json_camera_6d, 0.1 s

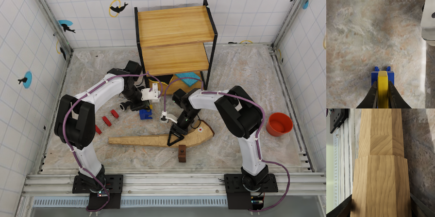R 31 139 971, -53 80 29, 11 -27 96, 54. L -68 -6 991, 44 44 78, 6 86 -51, 11. Camera 951, -4 -49 -87
{"right": {"position": [0.031, 0.139, 0.971], "rotation": [-0.841, -0.538, -0.061, 0.106, -0.274, 0.956], "gripper": 0.054}, "left": {"position": [-0.068, -0.006, 0.991], "rotation": [0.897, -0.270, -0.349, 0.058, 0.856, -0.514], "gripper": 0.011}}

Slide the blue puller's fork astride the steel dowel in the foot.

{"right": {"position": [0.027, 0.135, 0.972], "rotation": [-0.842, -0.533, -0.078, 0.097, -0.292, 0.951], "gripper": 0.041}, "left": {"position": [-0.072, 0.000, 0.944], "rotation": [0.899, -0.270, -0.345, 0.067, 0.863, -0.501], "gripper": 0.000}}
